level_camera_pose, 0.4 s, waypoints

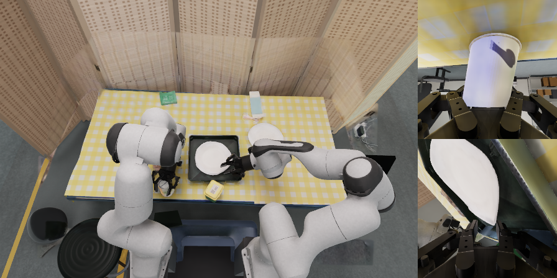R 117 1195 537, -83 56 0, 44 66 -61, 32. L -193 1199 414, -23 50 -83, 96 0 -26, 51. Camera 1255, 2 86 51, 100 -3 0
R529799384417556500544566439032 L452800354477550417596500474051

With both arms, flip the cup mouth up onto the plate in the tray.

R533795379417556500545565439032 L452797354477550416596500474051
